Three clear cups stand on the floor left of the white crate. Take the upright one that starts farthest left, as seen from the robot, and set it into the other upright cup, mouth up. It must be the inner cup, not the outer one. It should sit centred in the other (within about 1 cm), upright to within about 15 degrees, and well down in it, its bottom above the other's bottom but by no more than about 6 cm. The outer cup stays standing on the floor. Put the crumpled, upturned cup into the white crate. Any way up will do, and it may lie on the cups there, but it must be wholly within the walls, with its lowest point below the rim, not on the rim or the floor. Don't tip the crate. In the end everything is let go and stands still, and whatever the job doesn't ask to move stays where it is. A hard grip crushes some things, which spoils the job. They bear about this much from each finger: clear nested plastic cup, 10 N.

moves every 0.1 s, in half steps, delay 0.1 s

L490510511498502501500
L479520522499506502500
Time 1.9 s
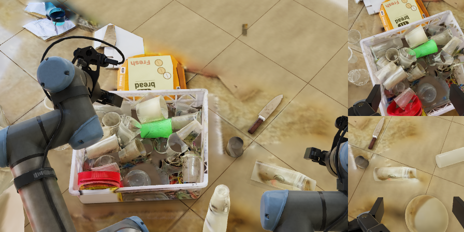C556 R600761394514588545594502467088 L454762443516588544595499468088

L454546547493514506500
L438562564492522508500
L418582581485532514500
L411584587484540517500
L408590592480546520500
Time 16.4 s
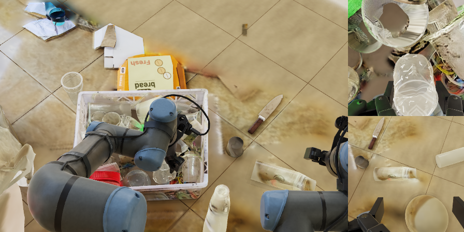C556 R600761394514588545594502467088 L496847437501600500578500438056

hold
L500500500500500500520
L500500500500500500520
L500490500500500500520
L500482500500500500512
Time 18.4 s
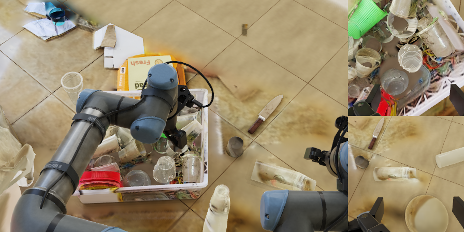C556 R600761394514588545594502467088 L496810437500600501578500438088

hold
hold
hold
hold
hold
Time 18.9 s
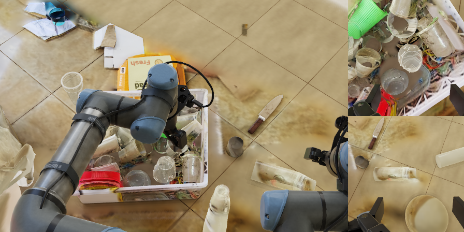C556 R600761394514588545594502467088 L496810437500600501578501438088

hold
hold
hold
hold
hold
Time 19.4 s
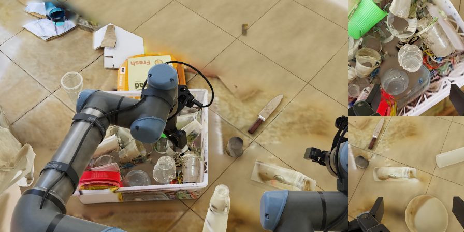C556 R600761394514588545594502467088 L496810437500600501578501438088

done
